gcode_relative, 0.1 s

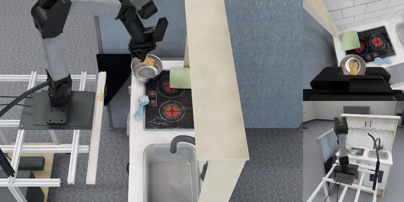R 296 144 165, 44 -12 -89, -26 -97 1, 18. Camera 323 -844 1266, 1 58 -81, 100 0 1

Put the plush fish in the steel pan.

G91 G1 X2.3 Y0.9 Z-12.8 A0.0 B0.0 C0.0 S0.0
